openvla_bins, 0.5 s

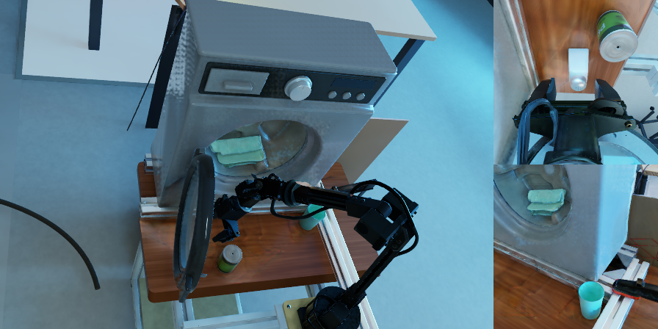R -65 134 956, -65 55 53, 28 82 -50, 50. Camera 918, 31 -58 -75

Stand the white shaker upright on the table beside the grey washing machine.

122 131 131 128 128 129 255
